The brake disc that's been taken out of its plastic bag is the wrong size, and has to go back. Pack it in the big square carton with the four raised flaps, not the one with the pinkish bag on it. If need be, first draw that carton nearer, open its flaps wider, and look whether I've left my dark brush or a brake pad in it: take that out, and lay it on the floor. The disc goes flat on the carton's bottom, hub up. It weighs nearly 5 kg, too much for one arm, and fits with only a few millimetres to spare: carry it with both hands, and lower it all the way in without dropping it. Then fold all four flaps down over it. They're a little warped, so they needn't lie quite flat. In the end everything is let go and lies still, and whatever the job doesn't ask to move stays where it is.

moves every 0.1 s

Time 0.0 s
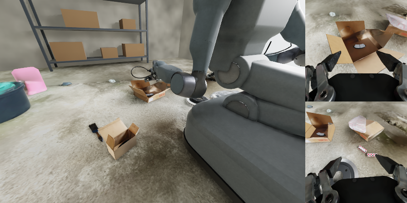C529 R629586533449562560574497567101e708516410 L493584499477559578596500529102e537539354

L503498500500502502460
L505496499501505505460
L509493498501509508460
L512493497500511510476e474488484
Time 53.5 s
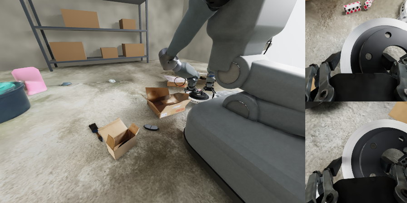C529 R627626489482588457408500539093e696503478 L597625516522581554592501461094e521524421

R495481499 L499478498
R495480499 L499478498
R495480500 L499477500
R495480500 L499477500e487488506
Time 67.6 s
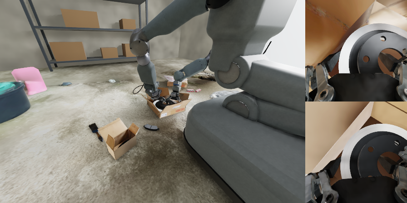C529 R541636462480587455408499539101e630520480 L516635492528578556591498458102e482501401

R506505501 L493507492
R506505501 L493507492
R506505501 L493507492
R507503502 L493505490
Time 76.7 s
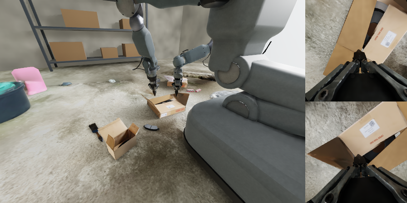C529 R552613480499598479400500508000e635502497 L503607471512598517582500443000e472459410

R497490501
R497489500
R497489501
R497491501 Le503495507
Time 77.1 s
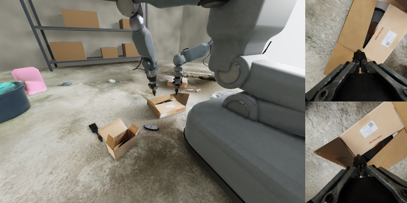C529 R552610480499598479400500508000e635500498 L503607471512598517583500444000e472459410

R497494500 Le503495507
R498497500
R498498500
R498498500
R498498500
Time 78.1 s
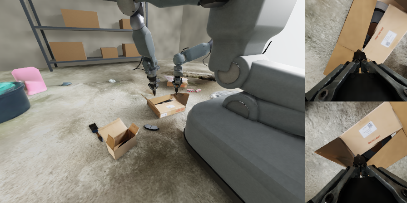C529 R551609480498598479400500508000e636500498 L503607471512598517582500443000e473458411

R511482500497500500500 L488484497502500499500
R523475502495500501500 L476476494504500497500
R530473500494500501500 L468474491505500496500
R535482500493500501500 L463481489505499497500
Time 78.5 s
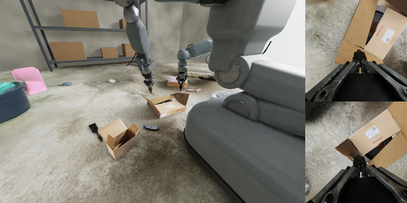C529 R562599480497596471400500509000e647495501 L493598469516596523582500443000e469452400

R532490498493499501500 L464488490505500497500
R532497500494500500500e526489503 L467493490504500497500
R529506497494500500500e521492501 L464501491504499498500
R529514498494500500500 L464508492505499497500
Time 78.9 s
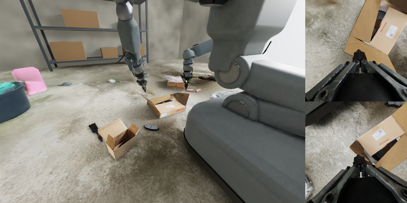C529 R573598480496593463400499508000e658492502 L481595466521593530582500442000e467451392

R525516497495500500500 L467512490504499498500
R520523495497500499500 L472519492502499499500
R514528492497500499500 L479524496502499498500
R506527489 L489527501
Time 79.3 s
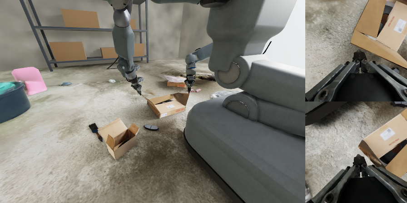C529 R580607478496591458400499508000e661495500 L472603464523591534582500443000e467457392

R498521488 L498526505501500500500
R489509487 L509515510
R486502487 L511507509
R480495487 L516496510
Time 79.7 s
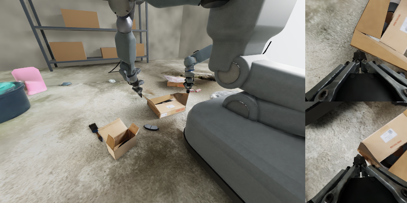C529 R575610474497591458400500509000e656498499 L475608467523591535582501443000e468461396

R475490486 L522489510
R472491486 L527485513
R470495486 L529485514
R470501486 L530488514
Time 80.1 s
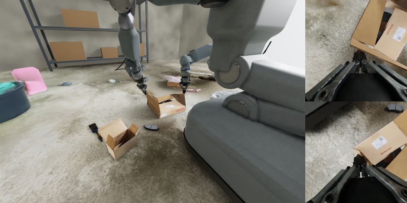C529 R566607468497591458400500508000e649499499 L483604471523591535582501443000e468458397

R472506488 L531492514e501500503
R473512488 L531497514e502504506
R475516488 L532500514
R479520490 L531505513
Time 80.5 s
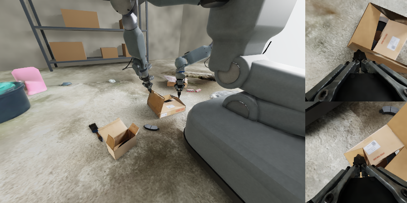C529 R554610464496590458400500508000e638503497 L494602477523591535582501443000e469459400

R483522492 L530509512
R488522494 L528514511
R491520495 L526517510
R495516497 L522521509
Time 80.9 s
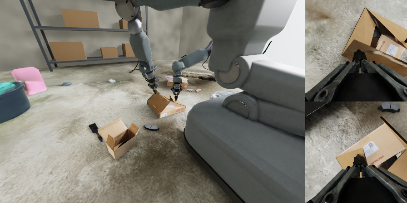C529 R548617461496590458400500508000e631507493 L505607482523590536582501443000e471463407

R498512498e496509492 L519523508
R500507499e500507494 L515524507
R500503498 L513524506
R501497500 L508520504
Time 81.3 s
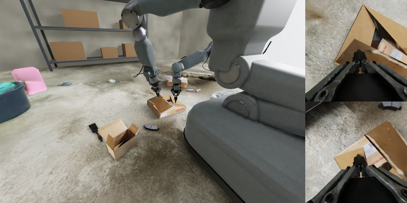C529 R548620461496591458400500508000e630509491 L513617485524591535582501443000e476472414

R502493501 L505517503
R502485504 L502513502
R502478506 L501509502
R501472507 L500504501
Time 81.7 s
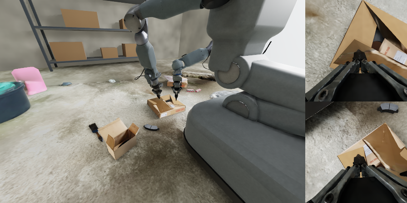C529 R549615462497591458400500508000e632507493 L514621486524591535582501443000e477475416

R501469507
R500473506 L499496499
R500477504 L498492498
R500488501 L495484496
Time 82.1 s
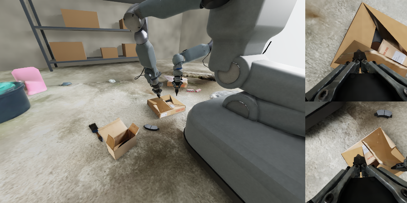C529 R549604465497591458400500508000e635503496 L514620486524590535582501443000e477474416

R500496501 L493478495
L495476495
Re499493504 L497480496
Re498492504 L498485496
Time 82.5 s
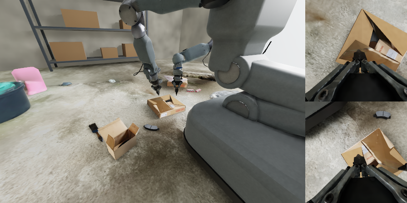C529 R549603465496590457400500509000e635501497 L512611484524590535582501443000e474467411

R502501501 L498487496
L498492497e496497491
L498494497e496499492
L499494497
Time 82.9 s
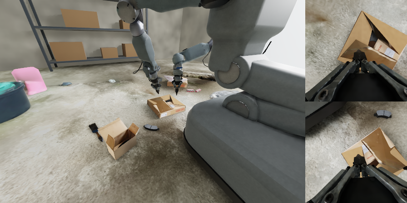C529 R549603465497591458400500508000e635501498 L512607484523591535582501443000e472465408

L500493498
L499492498
L498492498
Re498494504 L498495497
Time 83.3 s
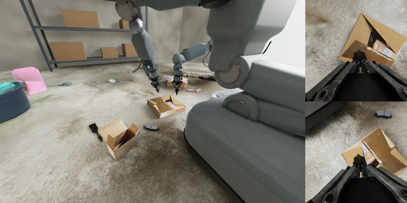C529 R549603465497591458400500508000e635500498 L511605483524590536582501443000e471463407

Re498494503 L499498498
L499500498
L498500498
L498500499
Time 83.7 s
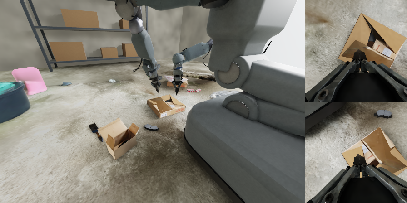C529 R549603465497591458400500508000e634499499 L511604483524590535582501443000e471463407

hold
hold
hold
hold
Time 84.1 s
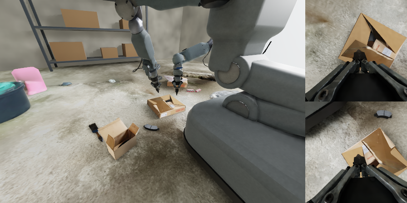C529 R549603465497591458400500508000e634499499 L511604483524591535582501443000e471463406

hold
R499497501500500501540 L499497499500500500540
R500494501500500500540 L499494499500500500540
R501490503500500500540 L500490498500500500540
R501488505500500500540 L501488497500500500540
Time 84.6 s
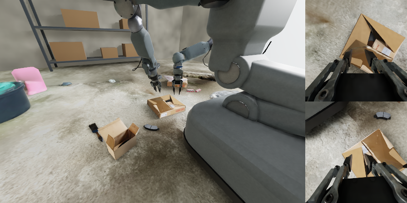C529 R549600465497590458400500508045e635498499 L510601482523591535582501443044e470461405

R501485506500501500540 L500486497500500499540
R500484505500501500528 L499484497500500499530
R500483505500500500512 L498483497500500500515
R500483505e502485508 L500483497500500500505
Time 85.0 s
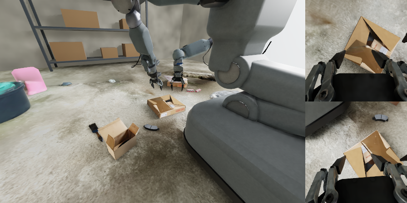C529 R549594466497590457400500508078e636495501 L509595481523591535582501443079e469457401

R500484506e502484508 L501485497
R502487507 L501487497
R503490504 L501490497
R502492503 L501491497
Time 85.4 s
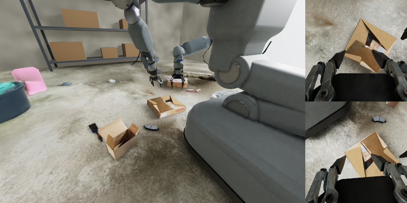C529 R549589467497590457400500508078e636490503 L509590480523591535583501444080e468454398

R500495502 L501495498
R500498502e501494503
R501499502e501495502
R502500503
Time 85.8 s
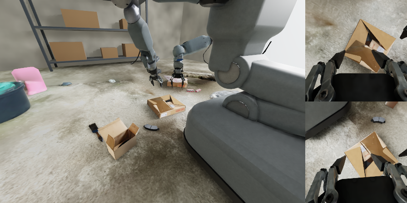C529 R549588468497590457400500508078e636489504 L509589480524591535582501443080e468453398

hold
hold
hold
hold
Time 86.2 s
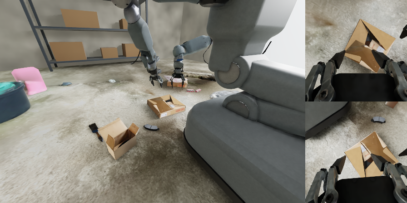C529 R549588468497590457400500508078e636489504 L509589480524591535582501443080e468453398

hold
hold
hold
hold
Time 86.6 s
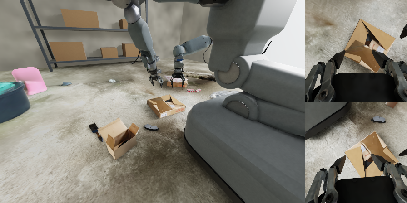C529 R549588468497590457400500508078e636489504 L509589480524591535582501443080e468453398

hold
hold
hold
hold
